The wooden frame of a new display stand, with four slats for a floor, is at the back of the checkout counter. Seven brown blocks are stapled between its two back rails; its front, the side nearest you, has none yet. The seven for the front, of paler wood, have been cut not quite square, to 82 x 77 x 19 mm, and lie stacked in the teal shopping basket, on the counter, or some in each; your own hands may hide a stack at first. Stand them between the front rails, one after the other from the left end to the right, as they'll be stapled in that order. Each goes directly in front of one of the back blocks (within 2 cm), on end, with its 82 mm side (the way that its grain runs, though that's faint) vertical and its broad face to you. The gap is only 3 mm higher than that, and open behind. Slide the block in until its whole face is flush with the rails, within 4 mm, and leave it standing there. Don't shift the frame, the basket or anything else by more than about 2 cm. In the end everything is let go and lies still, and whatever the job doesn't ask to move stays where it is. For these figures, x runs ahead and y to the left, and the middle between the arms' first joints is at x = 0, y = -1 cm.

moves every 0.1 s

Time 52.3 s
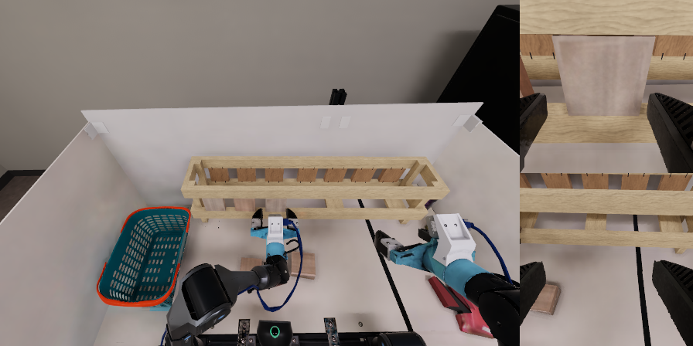C548 R589632321495561579600501506095 L512679369504520598600498496087

L486503495485502483500
L487506501482504481508
L485506504481504480508
L487502501482505480505
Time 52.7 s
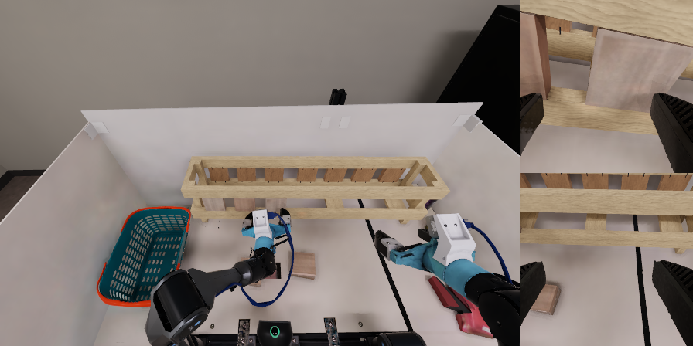C548 R589632321495561579600501506095 L507681369510534594598480497093

L490499498483506480500
L492495493484507480500
L493492489484508480500
L494489484485509480500
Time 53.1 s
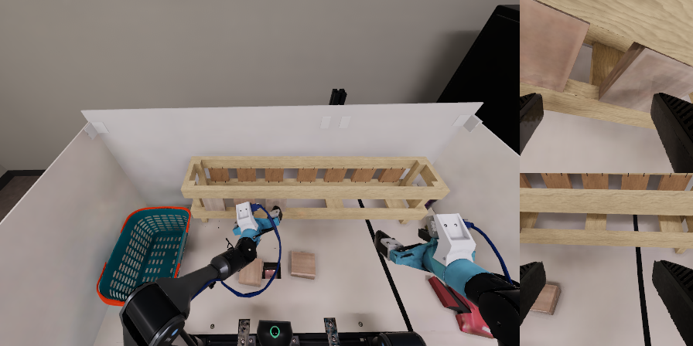C548 R589632321495561579600501506095 L502680368523546586591458499094

L494486480485510480500
L493484473485510480500
L493482467485511481500
L494481461485512483500
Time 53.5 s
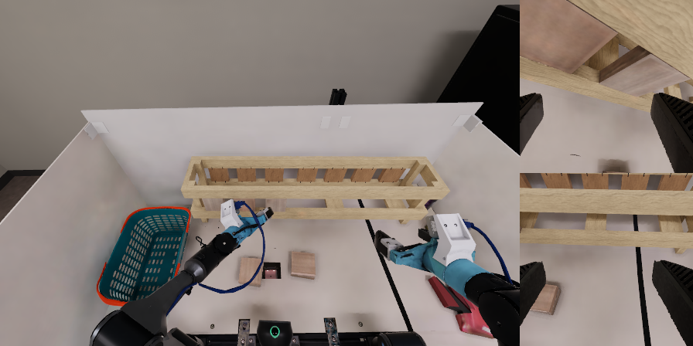C548 R589632321495561579600501506095 L498676362540553575579439501094

L496481457486513484500
L498484463489511487500
L498490460489511492500
L496494457488512495500
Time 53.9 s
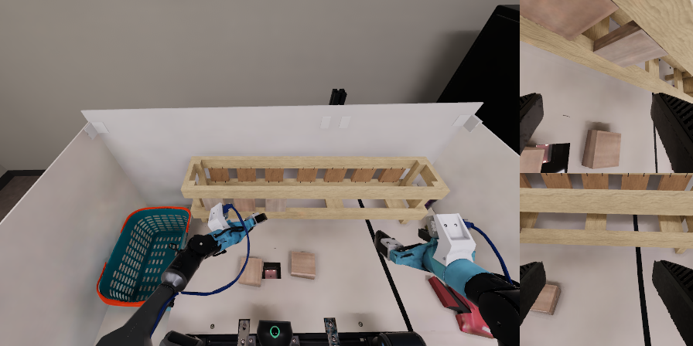C548 R589632321495561579600501506095 L495671349556556561569428503094

L496495457488511497500
L497506467489512505500
L499515477491512512500
L501518486494513518500
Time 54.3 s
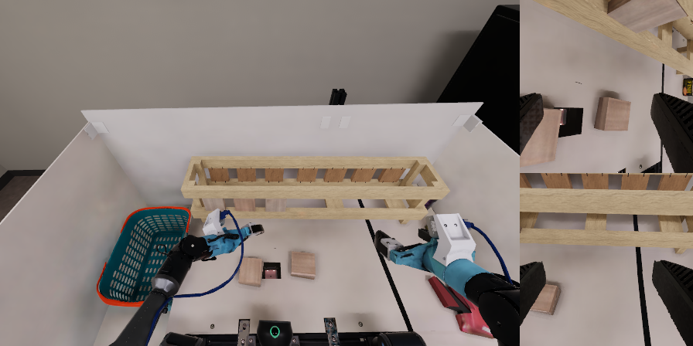C548 R589632321495561579600501506095 L492675340557567548575434504094

L504519490495513520500
L502518484492512520500
L499516477489511519500
L496515473487509520500
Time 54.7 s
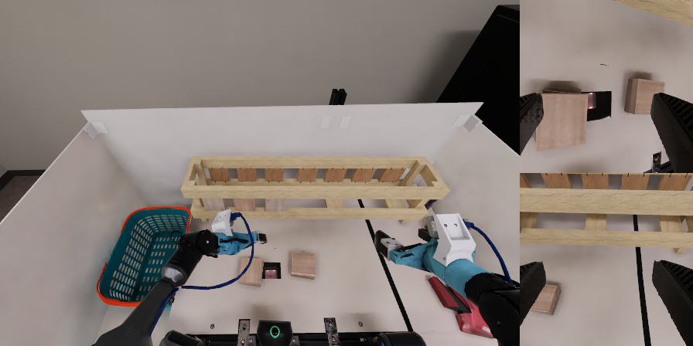C548 R589632321495561579600501506095 L492680336547580537587450499094

L495515473487509520500
L496516476488508521500
L497517479489508521500
L498517485490507519500
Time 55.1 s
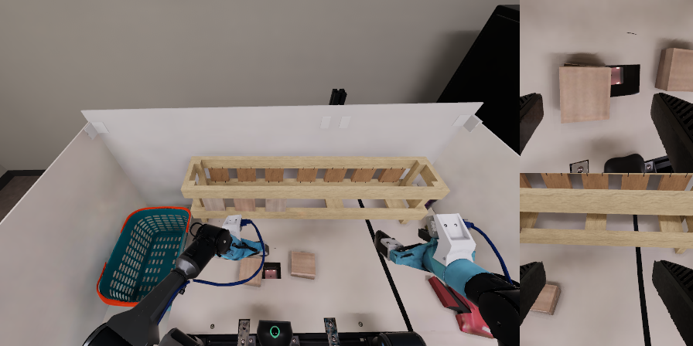C548 R589632321495561579600501506095 L490686329529593522596471496094

L499516489492505516500
L500513492494504512500
L500510494495503508500
L500508496495502505500
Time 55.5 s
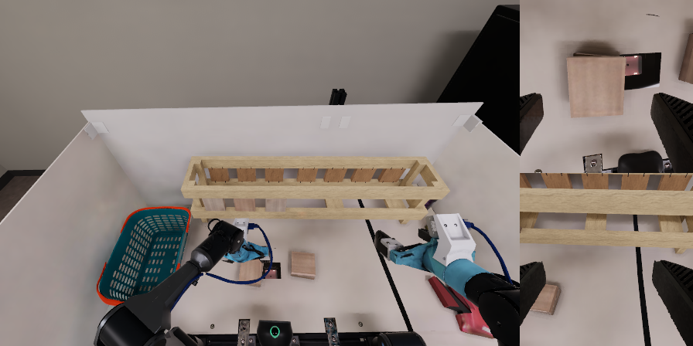C548 R589632321495561579600501506095 L489692327515598514599486493094

L501507496495501504500
L501507496496501503500
L501507496496501503500
L501506496496501502500
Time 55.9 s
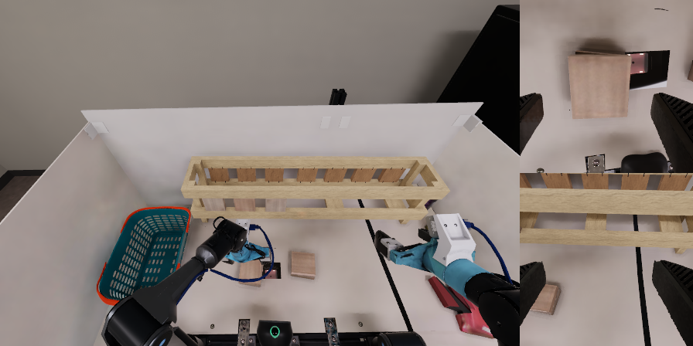C548 R589632321495561579600501506095 L489695327512599511599489494094

L502503496497501502500
L502500496
L502499496
L502498497
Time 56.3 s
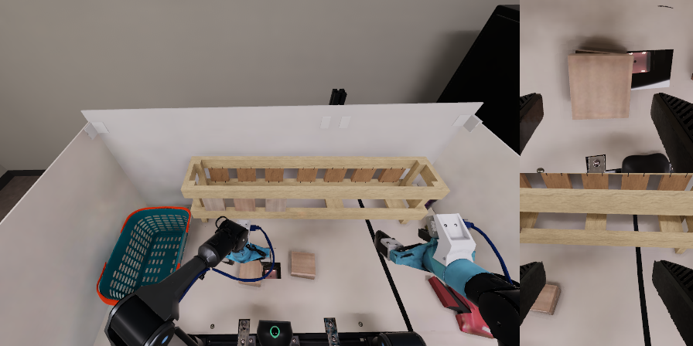C548 R589632321495561579600501506095 L489696327511599510599490494094

L502498497
L502498496
L501498497
L501499498
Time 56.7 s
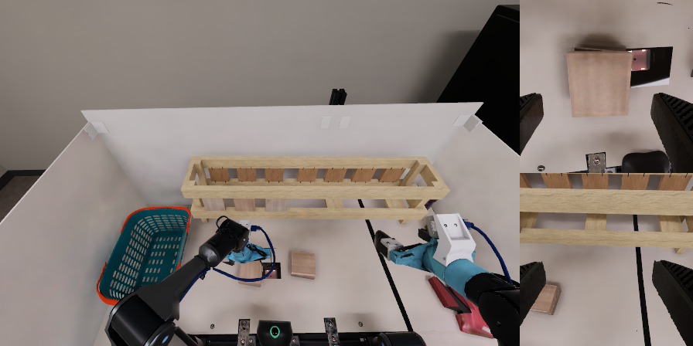C548 R589632321495561579600501506095 L489695326510599509599490493094

hold
hold
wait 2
L502511498496501502500
L504521496493501504500
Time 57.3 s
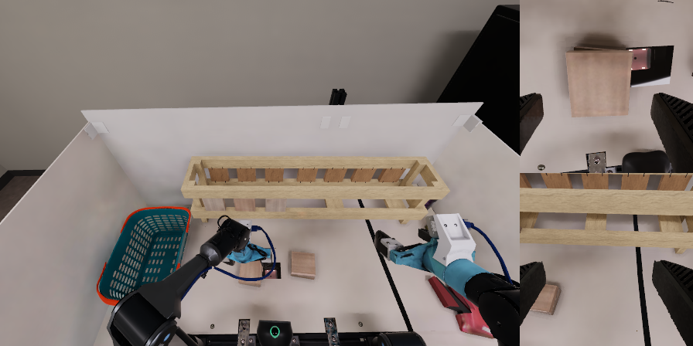C548 R589632321495561579600501506095 L490696326510599508599491493094

L504529495491501506500
L503531496490501506500
L502526498492500505500
L501521499494500504500
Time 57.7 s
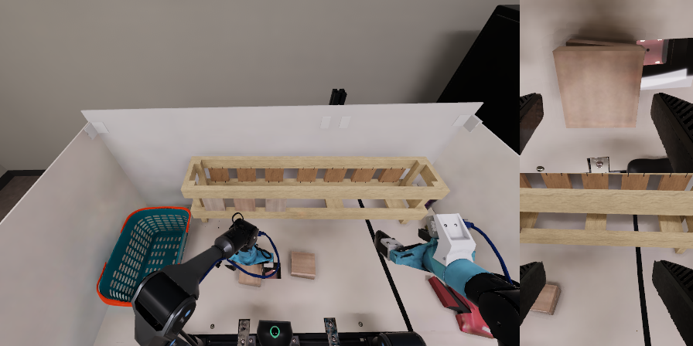C548 R589632321495561579600501506095 L490706324502600495600498492094

L502515500496500502500
L502511501497500502500
L502508501
L502506501498500500500
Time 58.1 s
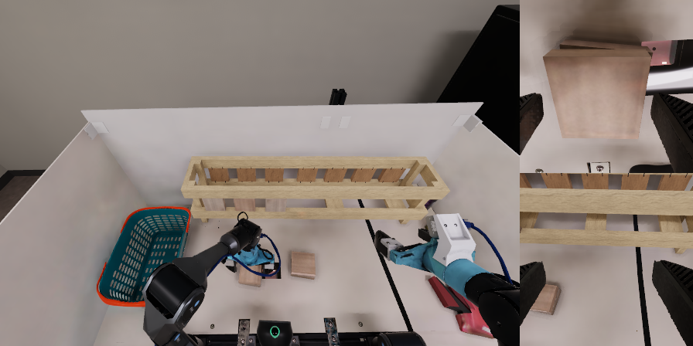C548 R589632321495561579600501506095 L490710324499600491600500492094

L502505502
L502504502
L502502501500499499460
L502501502500499499460
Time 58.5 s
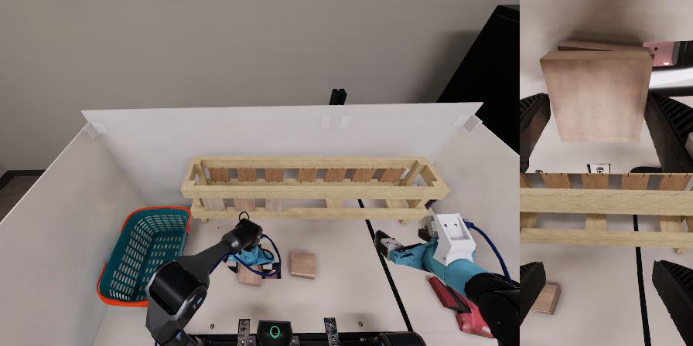C548 R589632321495561579600501506095 L490711324498599490600501492081

L502501501500499499460
L502501501500500499460
L501501501500500499460
L501501501500500499460
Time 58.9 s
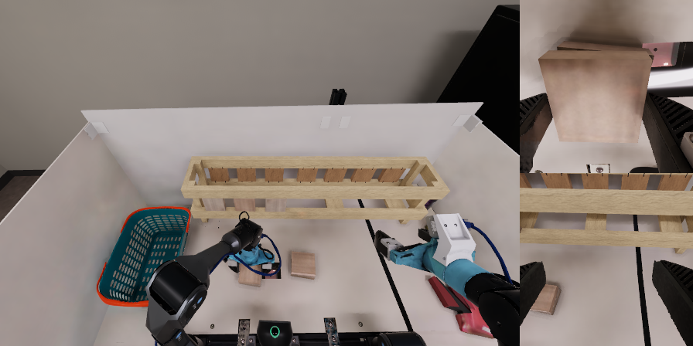C548 R589632321495561579600501506095 L490711324498599490600501492076

L502492501503500497490
L503482502506500495490
L510477505510502490490
L517474508513504486490
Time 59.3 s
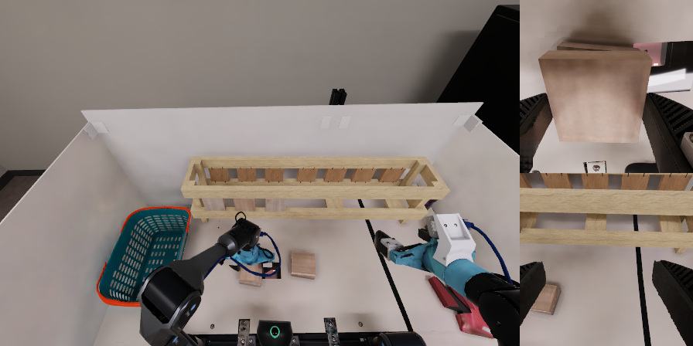C548 R589632321495561579600501506095 L492707325504600496600495491076

L526479512514506482490
L532484515515507481490
L536487518516507480490
L538487521517507480490
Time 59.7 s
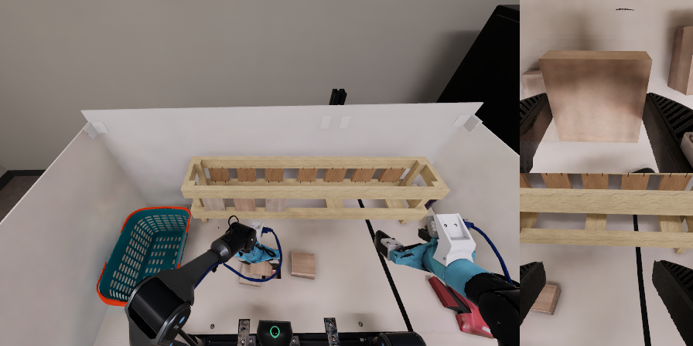C548 R589632321495561579600501506095 L501704329522597508597480484076

L539486523518506481490
L540484525519506482490
L540482526520505483490
L540482526521504484490
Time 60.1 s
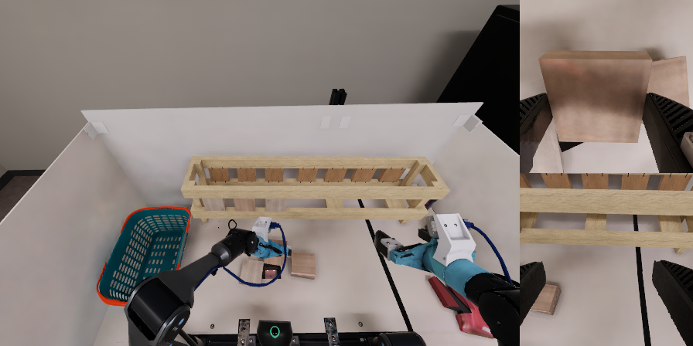C548 R589632321495561579600501506095 L515700338544586526589464471076

L527487519516502489490
L527489518516501491490
L530488519517500491490
L525490516515500493490
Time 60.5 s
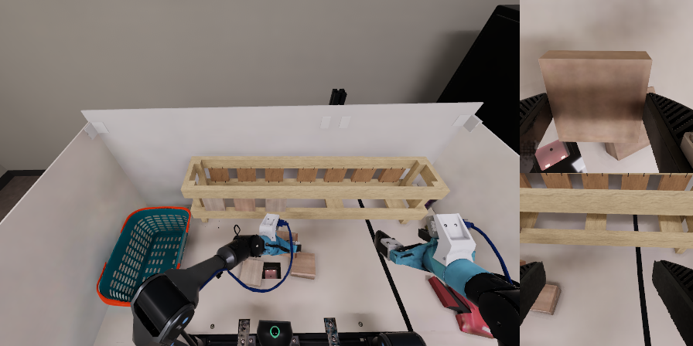C548 R589632321495561579600501506095 L524697344552577537584460464076

L527487518517498493490
L529484519519496494490
L523486515516496496490
L524482516517494497490
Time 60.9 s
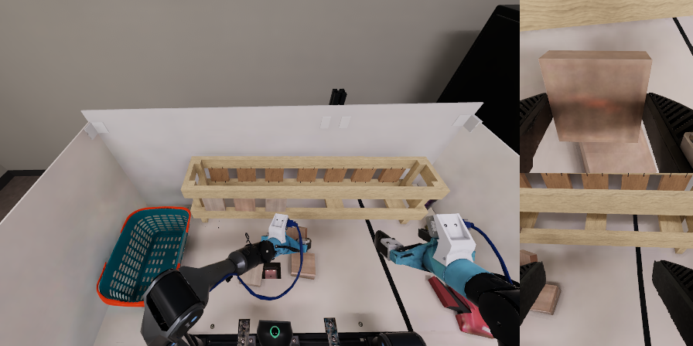C548 R589632321495561579600501506095 L534695349555565552583462459076

L528476519520492497490
L530471520524490499490
L528469519524488501490
L520470517523487505490
